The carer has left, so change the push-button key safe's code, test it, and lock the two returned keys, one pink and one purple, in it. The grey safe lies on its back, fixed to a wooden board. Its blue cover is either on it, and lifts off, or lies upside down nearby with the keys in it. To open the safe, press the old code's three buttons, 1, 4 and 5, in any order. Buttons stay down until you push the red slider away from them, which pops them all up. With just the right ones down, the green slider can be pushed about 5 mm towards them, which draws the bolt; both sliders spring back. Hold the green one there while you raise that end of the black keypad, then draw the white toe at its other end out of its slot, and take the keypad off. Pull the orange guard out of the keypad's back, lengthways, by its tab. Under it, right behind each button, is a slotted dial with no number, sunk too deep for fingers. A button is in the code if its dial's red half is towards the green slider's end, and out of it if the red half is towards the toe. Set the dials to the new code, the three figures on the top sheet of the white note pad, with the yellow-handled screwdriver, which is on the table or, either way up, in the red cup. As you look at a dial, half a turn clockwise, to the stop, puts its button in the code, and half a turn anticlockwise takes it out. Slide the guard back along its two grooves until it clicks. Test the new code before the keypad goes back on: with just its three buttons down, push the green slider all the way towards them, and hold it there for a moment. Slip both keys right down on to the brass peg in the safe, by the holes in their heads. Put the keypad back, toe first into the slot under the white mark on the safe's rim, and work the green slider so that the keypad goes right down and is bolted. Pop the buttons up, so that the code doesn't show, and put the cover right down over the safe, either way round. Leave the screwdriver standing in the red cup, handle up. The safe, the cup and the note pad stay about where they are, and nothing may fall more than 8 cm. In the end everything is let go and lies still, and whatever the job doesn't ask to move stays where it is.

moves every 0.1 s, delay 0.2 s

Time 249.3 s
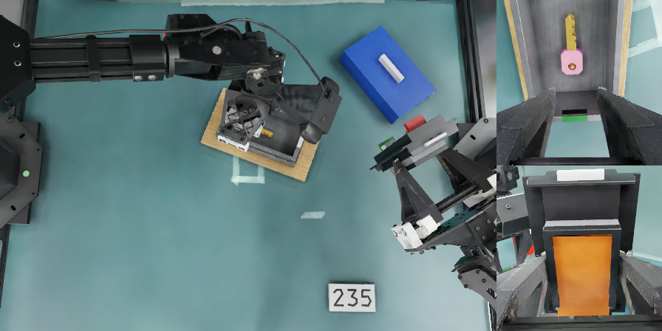C577 R552637289450499587587502550048 L500670311500600493459493409029

L512480502479503492507
L512485500478504492500
L512485499479505491506
L512485500479505490500
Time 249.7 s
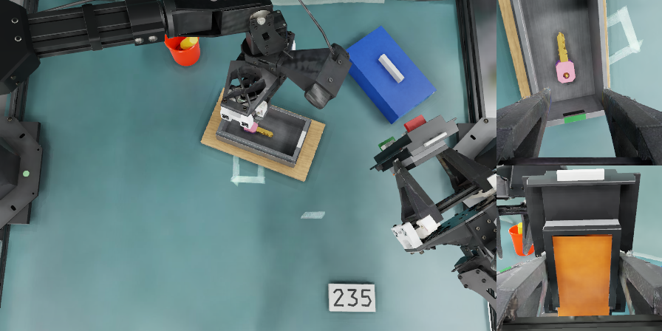C577 R552637289450499587587502550048 L504663312508595469452476415038

L512484500480505489505
L512484500480506489500
L512484500480506488505
L511484499480506487500
